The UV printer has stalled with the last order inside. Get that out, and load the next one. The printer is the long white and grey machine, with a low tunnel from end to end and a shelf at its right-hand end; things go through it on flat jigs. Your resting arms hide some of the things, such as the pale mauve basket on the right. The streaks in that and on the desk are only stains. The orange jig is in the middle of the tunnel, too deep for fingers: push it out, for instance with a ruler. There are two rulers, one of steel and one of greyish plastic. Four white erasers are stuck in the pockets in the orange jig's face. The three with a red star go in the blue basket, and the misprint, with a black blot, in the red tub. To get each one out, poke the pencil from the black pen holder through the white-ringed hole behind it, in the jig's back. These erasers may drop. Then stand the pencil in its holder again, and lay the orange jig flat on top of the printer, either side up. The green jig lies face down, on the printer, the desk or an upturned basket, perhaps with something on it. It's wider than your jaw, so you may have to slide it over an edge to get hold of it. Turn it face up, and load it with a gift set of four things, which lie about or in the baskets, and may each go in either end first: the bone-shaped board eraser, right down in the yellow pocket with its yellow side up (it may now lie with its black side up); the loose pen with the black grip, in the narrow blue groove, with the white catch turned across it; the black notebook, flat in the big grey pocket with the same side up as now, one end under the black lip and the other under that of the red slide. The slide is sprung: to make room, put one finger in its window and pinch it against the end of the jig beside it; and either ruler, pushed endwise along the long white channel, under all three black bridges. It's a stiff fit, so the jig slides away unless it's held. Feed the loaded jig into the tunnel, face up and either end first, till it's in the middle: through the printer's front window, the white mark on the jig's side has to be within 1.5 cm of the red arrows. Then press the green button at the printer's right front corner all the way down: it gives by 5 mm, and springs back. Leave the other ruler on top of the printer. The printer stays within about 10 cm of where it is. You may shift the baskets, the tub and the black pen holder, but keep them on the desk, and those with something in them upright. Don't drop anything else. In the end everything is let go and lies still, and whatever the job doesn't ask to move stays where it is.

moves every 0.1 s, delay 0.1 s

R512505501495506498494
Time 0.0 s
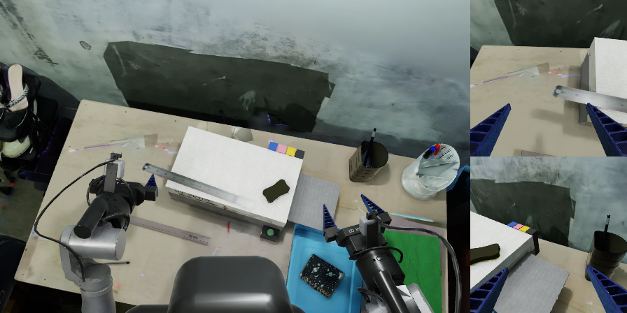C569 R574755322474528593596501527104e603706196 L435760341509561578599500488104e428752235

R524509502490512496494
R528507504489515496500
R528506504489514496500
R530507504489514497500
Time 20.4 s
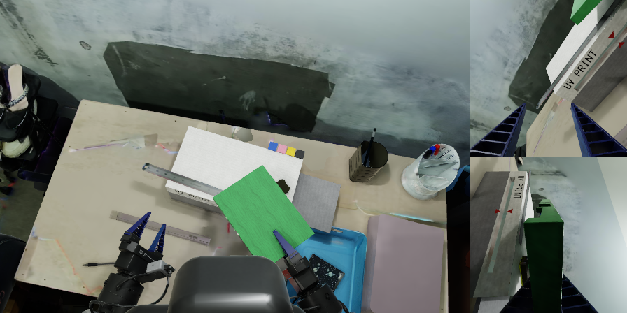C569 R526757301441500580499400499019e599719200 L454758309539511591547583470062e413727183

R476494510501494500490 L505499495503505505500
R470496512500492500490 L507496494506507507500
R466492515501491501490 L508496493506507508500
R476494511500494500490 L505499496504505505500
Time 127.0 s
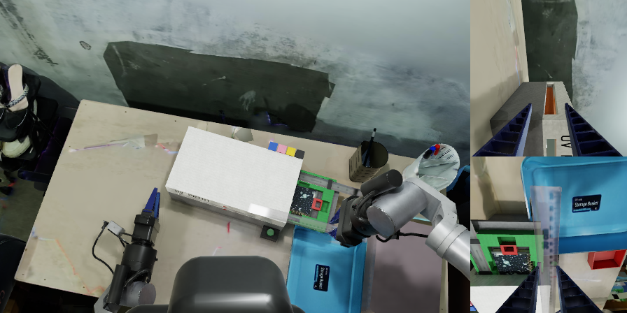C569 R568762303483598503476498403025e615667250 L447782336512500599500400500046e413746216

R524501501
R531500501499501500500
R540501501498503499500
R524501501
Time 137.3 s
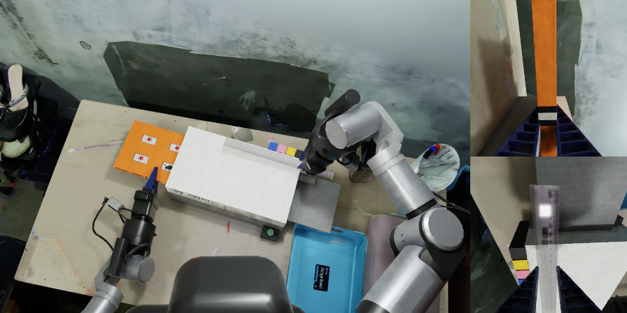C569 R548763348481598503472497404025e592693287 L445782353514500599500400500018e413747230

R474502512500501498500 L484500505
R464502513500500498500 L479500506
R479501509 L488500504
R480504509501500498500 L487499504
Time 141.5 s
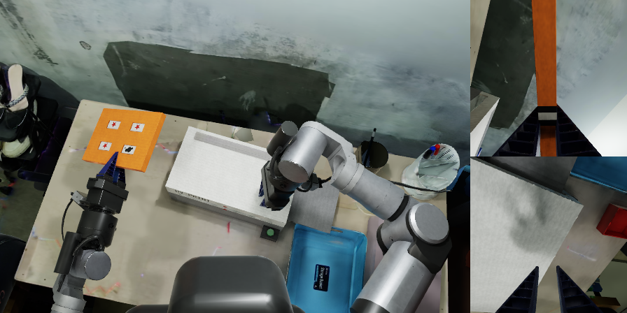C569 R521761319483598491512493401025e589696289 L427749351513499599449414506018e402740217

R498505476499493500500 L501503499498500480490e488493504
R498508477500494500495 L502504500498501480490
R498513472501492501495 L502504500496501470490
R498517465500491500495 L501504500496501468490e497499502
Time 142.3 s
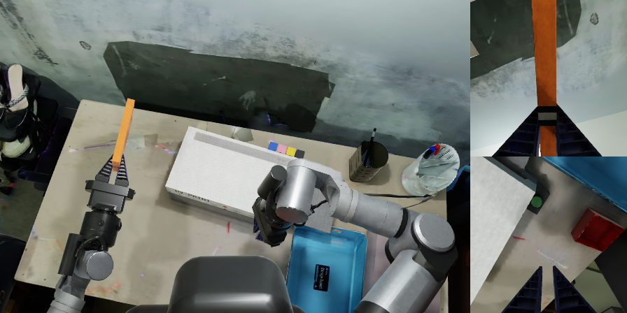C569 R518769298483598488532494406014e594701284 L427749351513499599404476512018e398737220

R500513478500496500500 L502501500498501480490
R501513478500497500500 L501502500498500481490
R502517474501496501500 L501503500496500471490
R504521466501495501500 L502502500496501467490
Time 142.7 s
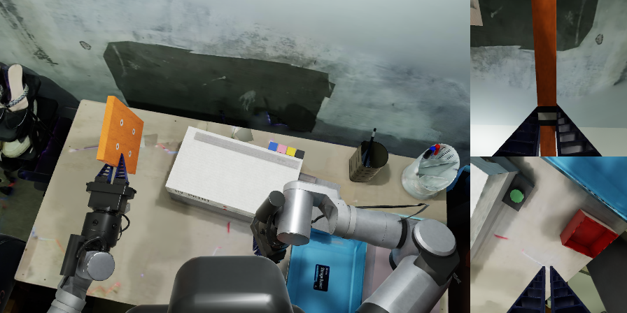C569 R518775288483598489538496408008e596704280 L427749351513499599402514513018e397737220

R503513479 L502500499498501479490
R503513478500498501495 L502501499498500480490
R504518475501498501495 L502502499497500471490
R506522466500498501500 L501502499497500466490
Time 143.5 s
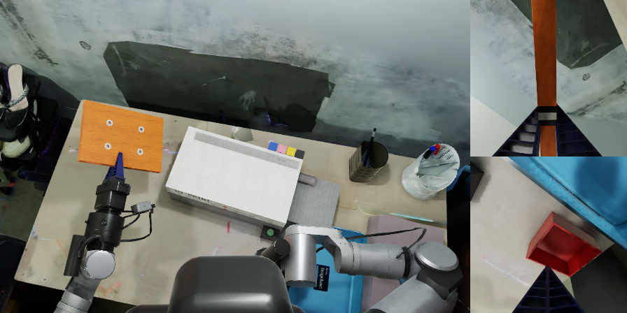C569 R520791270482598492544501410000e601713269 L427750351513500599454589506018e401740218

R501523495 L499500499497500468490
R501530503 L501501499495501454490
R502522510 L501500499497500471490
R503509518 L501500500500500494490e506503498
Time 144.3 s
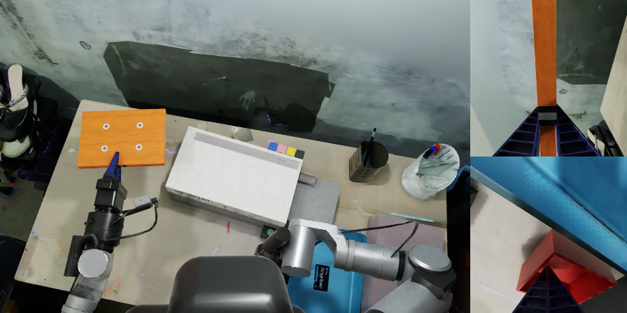C569 R522801278481598490545500411000e600716268 L427749351513499599499600501018e406742216

R502500527e495502505 L501502499
R502500526e495503504 L501502499
R501490512 L501502500
R500483501 L502502500
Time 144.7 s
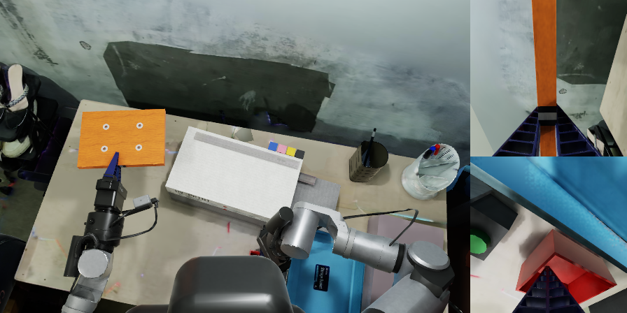C569 R524799288481598491544500410000e599715270 L427749351513499599499600501018e406742216

R498481497 L502502499
R499489499 L502502499
R499491499 L502502499
R500491498 L502502500
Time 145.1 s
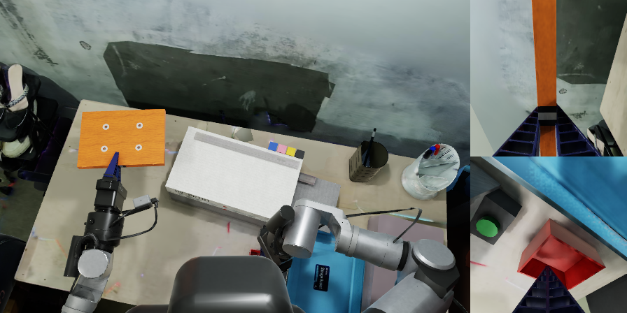C569 R524794287481598490544500410000e600712271 L427749351513499599499600501018e406742216

R499490499 L502502500
R499492499 L502502499
R499493499 L502502499
R500494499 L502502499
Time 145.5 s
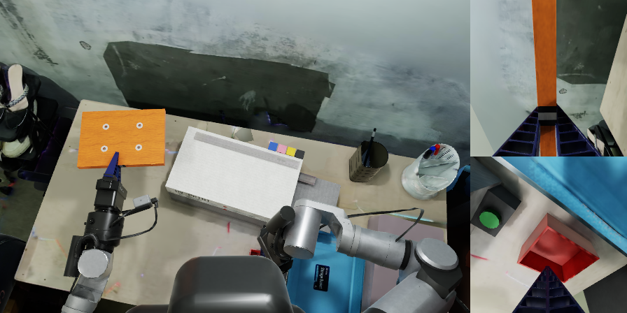C569 R523791286481598491544500410000e600711271 L427749351513499599499600501018e406742216

R500493499 L502502500
R500493499 L502502500
R499496500 L502502499
L502502499
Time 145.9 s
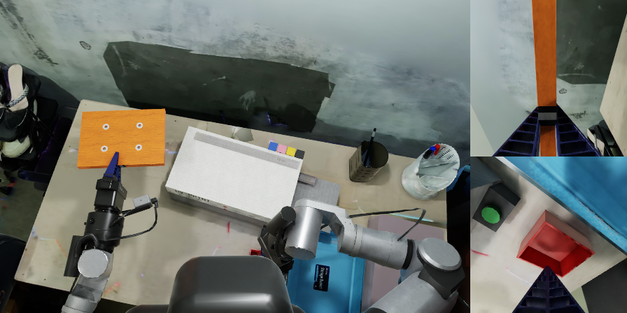C569 R523788285481598491544500410000e601710272 L427749351513499599499600501018e406742216

L502502499
L502502500
L502502500
L502502499
L501502499
L502502499
L502502500
L501502500
L501502500
L502502499
L501502499
L501502500
L501502500
L501502500
L501502499
L501502499
L501502500
L502502500
L502502500
L501502499
L501502499
L502502500
L502502500
L502502500
L502502499
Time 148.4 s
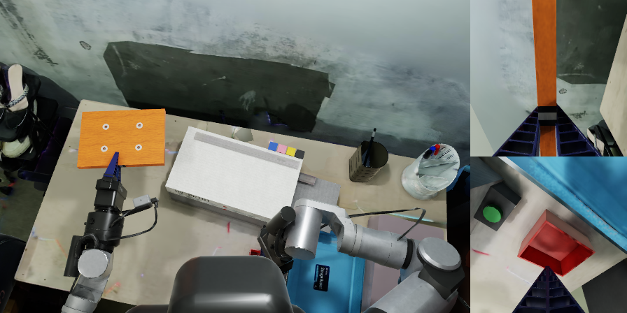C569 R523788285481598491544500410000e601709271 L427749351513499599499600501018e406742216

L502502499
R508490505504497500509 L515501492498503501490
R516479510508493500509 L529500485498506504490
R520474514510492501507 L537499482498508505490
R513481509507494501500 L526500487498506503490
R514482508506495500500 L525499487498506503490
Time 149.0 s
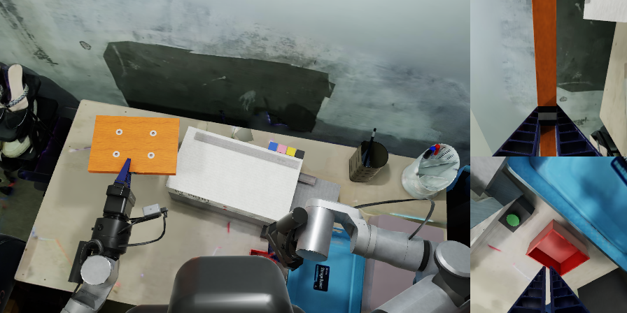C569 R529781290481598499552509415007e606702269 L436749346519502598494600499018e401739215

R517479509507493500500 L530499484498507504490
R520476513509492499500 L536499481498508504490e494494495
R513483508506494500500 L525499486499505503490e499497496
R514483509507494500509 L525499486499506502490
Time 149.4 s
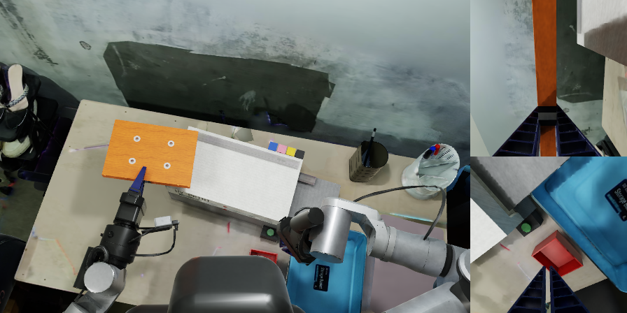C569 R537772294482598509560518422007e611691264 L448748339528505596488599498018e397735215

R520480512508493499508 L530499484499507504490
R523478514509493498505 L536499482498508504490
R515485509506495499500 L526498487499506502490
R516486509506495498500 L526497487500507501490e499499500
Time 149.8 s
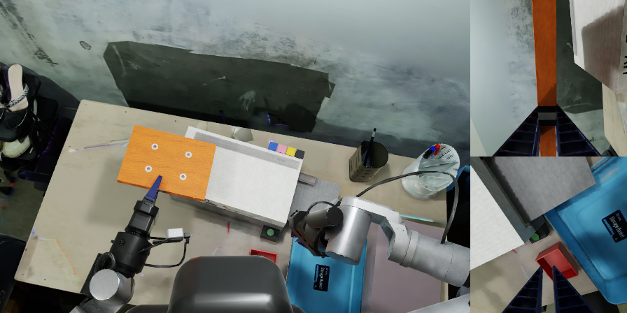C569 R544765298482597517567525430015e614681258 L457747334535508593482598498018e394733215

R522483513507493498500 L531499484499508502490
R526480516509492497500 L536499481499510503490
R519487511506495498500 L526498487500507502490
R518489511505495498510 L526498488499507501490
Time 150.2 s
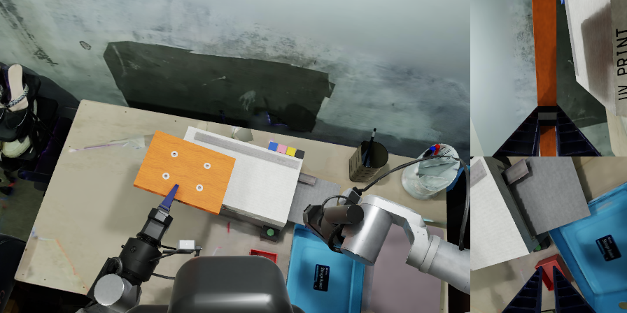C569 R552758304483595526574529440016e615669251 L468746328544510589479598499018e393733217

R524487515507494498510 L531499485499508502490
R529485519509494497506 L536497482500510502490e501503507
R521491511505496497500 L526499487500508500490e502503503
R522494511504496498500 L526498488500508499490
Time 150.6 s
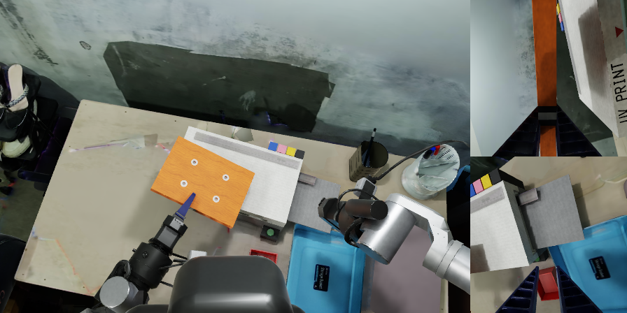C569 R561753310484593534581532450025e614658244 L479746322553512584476597501018e392733221

R526494516506495498500 L531499485500509501490
R533493519507495497500 L536499482499511501490
R522496512505496498500 L526498487499508500490
R523498514505497498510 L526498488500509499490e503504509
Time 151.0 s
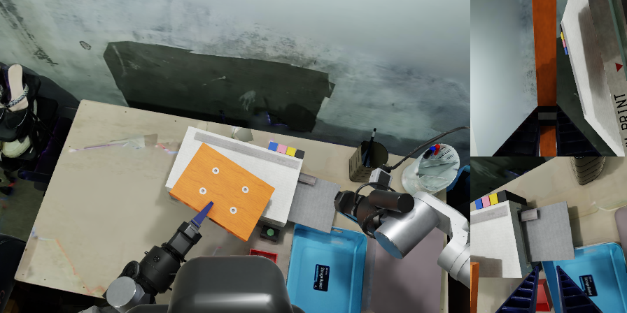C569 R571750316484590540585533460025e612653241 L491746316563514577475597503018e392733226

R526499518506495497510 L532500486500511498490e504505512
R532498522507495497506 L536500484499512498490
R521499514504497498500e498496501 L525501489499509499490
R521500516505497498500e499499503 L524500490500509498490
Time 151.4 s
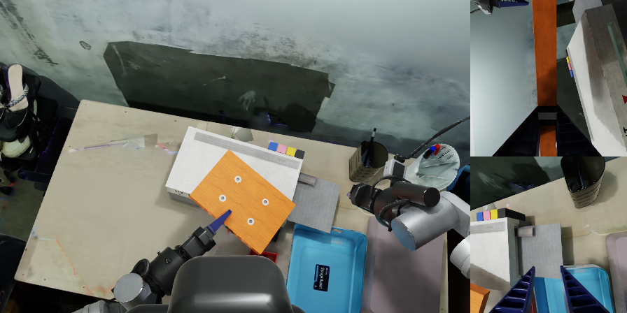C569 R581749323484587547589533469035e612652240 L502745311573513567478597506018e393735232

R523501522507493497500 L528503488499511498490
R528502526508494497500 L533502485499513497490
R518501517505496498500 L523501490499509498490e506504511
R516502519506496497510 L524504489498509497490
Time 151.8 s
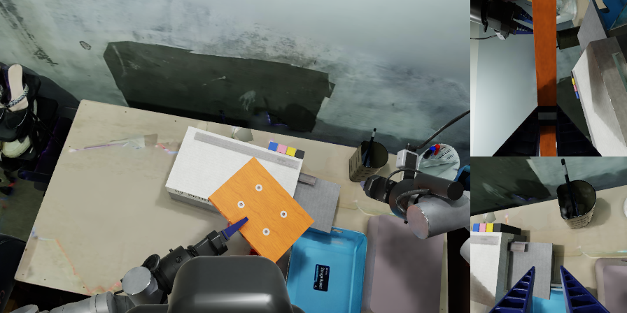C569 R590749331483583553593531480035e613654241 L512746306582511556481598508018e395736239

R516504525508493496510 L530505487499511496490
R520506528509493496505 L535507484498513496490
R513504518505496498500 L522505490498508498490
R510505517505497498500 L521508489499507498490
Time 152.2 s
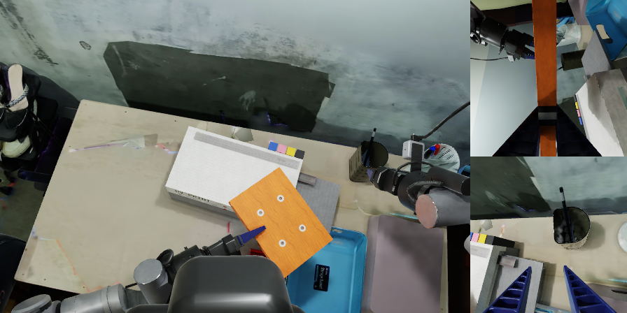C569 R597751340482578560596527492044e614660244 L523747301590509544487599508018e399738244

R509506524507494497500 L527512485498509497490
R511508527508493496500 L532514482497511496490
R509505519506496497500 L522510488498508497490
R508505520506496497506 L520514487498506498490
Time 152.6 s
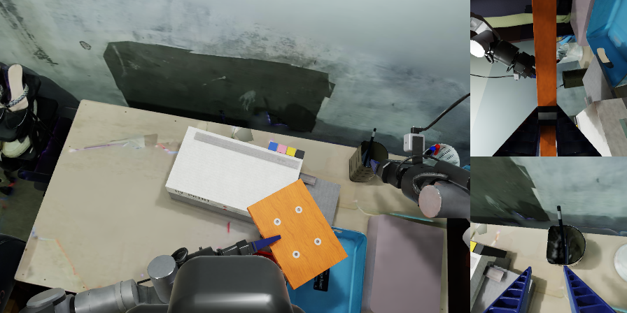C569 R601754349481573565597523503044e616667247 L533751296594506533491599507018e405741247

R509507525508494496506 L523520484498506497490
R511509528509494496500 L527523481497507496490
R509506519506496497500 L518518487497505498490
R505507516503498499500 L516518488498504498490
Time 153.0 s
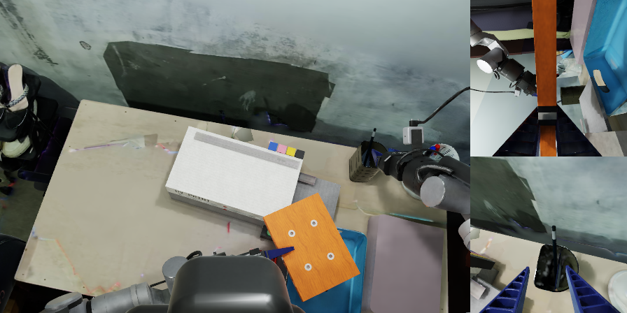C569 R604757358479567571598516514049e616676251 L542758290597503525496600504018e413746245

R502509518503498499500 L519521485498505497490
R500510519503499499500 L519523484497504497490
R501507516503499498500 L515520488498503498490
R501504508 L509511492
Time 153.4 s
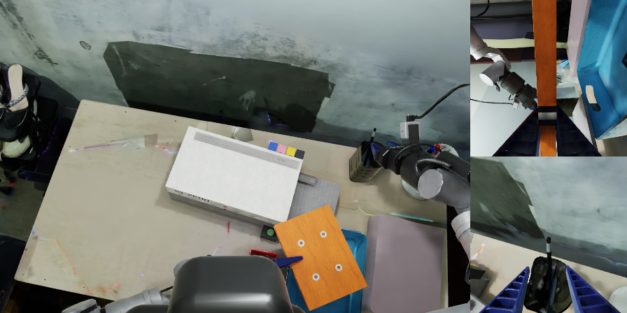C569 R605760365479565573598513517049e616683255 L548766284598500519499600502018e420749242

R501502502 L505510496
L505511495499501499490
L505512494
L504510496
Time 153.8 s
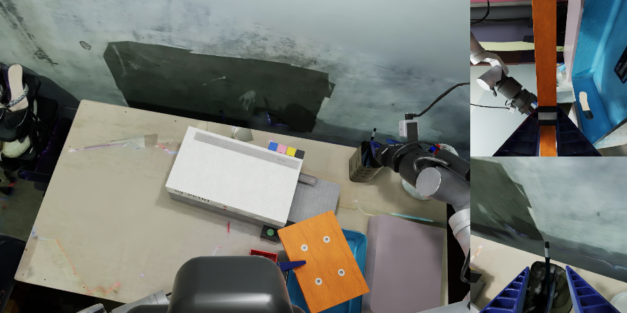C569 R605761367479564574598512517049e615685256 L550770283598500518500600501018e425751239

L504508496499501499490
L504506496
L503505496
L503505496
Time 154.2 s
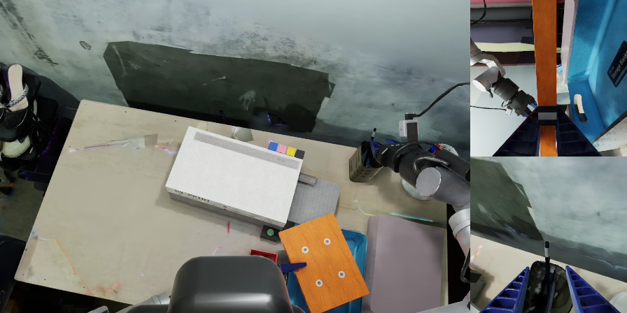C569 R605761367479564574598512517049e615685256 L551774282598500517500600501018e427751238

L503505496499502499490
L503504497
L502501498
L502499498
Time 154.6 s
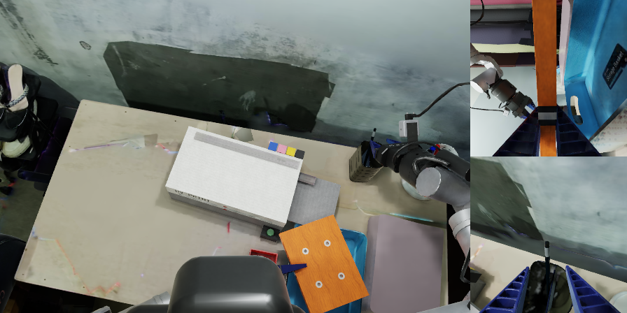C569 R605761367479564574598512517049e615685256 L552776282599500516500600500018e428752238

L502498498
L502498498
L502498497
L502498497
L502498497
L502498497
L502498497
L501499498
hold
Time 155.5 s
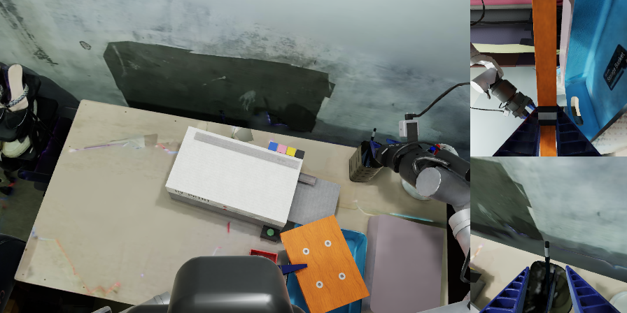C569 R605761366479564574598512517049e615685256 L552776281599499516501600500018e429752238

hold
hold
R497506510499500501500
R493512521
R492514523
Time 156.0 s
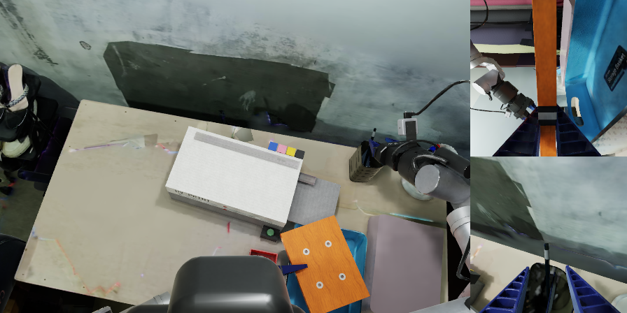C569 R604763369478565573598513517049e614688258 L552776281599499516501600500018e429752238

R495513520
R498508511500501501460
R500502504500501501460
R502499501500501500465
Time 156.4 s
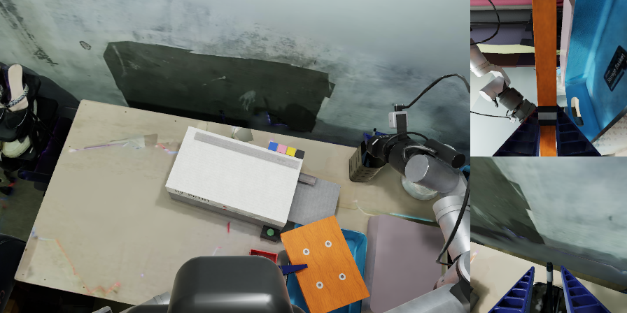C569 R602768375478565573598514517026e611694265 L552776281599499516501600500018e429752238

R500498501500500500484
hold
hold
hold
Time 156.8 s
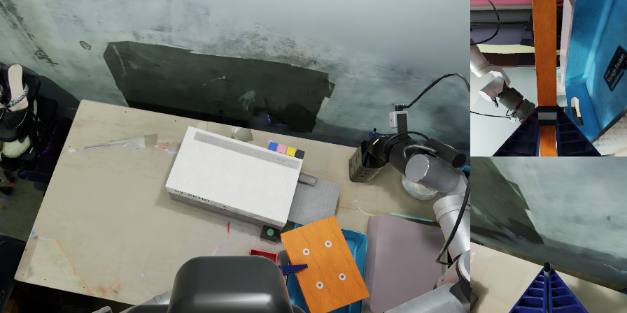C569 R603768375479565573598513517005e611694265 L552776281599499516501600500018e429752238

R500492500502500501497
R500485500504500501497
R501470499506500500497
R499459497508500500497
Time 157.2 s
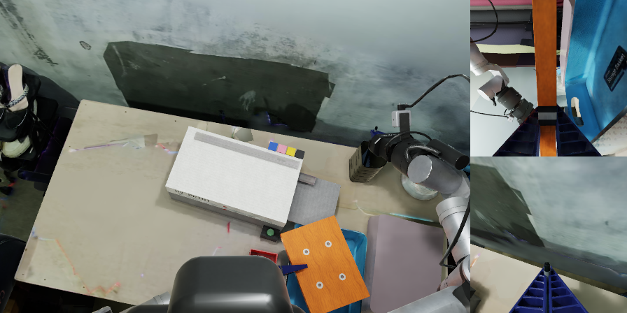C569 R603763375478562575598513517005e612692262 L552776281599499516501600500018e429752238

R498453497509500500497
R497456496507500500497
R497455496507500500497
R498454497507500500497
